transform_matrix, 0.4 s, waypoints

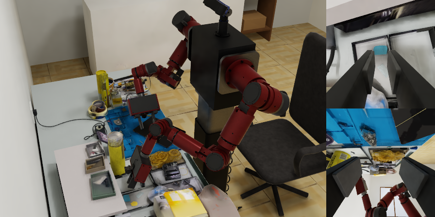R 369 -5 119, 0 71 -71, -100 1 1, 58. L 552 313 79, 44 5 -90, -14 -98 -13, 18. Camera 834 1470 1276, -29 -77 -56, -94 35 0
right matrix: -0.009 -1.000 0.002 0.369 -0.708 0.008 0.706 -0.005 -0.706 0.005 -0.708 0.119; gripper: 0.058
left matrix: 0.888 -0.145 0.436 0.552 -0.187 -0.981 0.055 0.313 0.420 -0.130 -0.898 0.079; gripper: 0.018

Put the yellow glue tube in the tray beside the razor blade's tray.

right matrix: -0.008 -1.000 0.002 0.369 -0.708 0.008 0.706 -0.005 -0.706 0.004 -0.708 0.119
left matrix: 0.925 -0.146 0.350 0.509 -0.106 -0.986 -0.132 0.293 0.365 0.085 -0.927 0.122
